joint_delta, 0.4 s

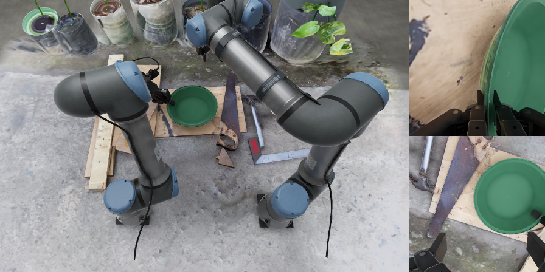R joints -50 -102 -73 -96 90 195, 526 -28 364, 0 0 -100, -41 91 0, 88. L joints -69 -114 -111 -73 51 40, 513 178 56, -13 -72 -68, -12 -67 73, 10. Camera -196 4 1071, 46 0 -89, 2 -100 1

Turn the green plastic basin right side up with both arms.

L500498498503500500493
